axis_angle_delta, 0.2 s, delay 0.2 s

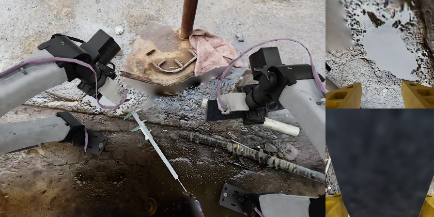R 271 -186 105, 3 -1 -100, 90 43 3, 65. L 180 269 110, 13 7 -99, -97 23 -11, 42. Camera 15 -5 708, 26 10 -96, 36 -93 -1

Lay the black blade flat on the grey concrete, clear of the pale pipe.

right position: 5.2 -4.4 0.4; rotation: 0.19 -0.04 -0.98 8.2; gripper: 2.4
left position: -3.9 -6.1 -0.1; rotation: -0.22 0.53 -0.82 7.1; gripper: 4.3
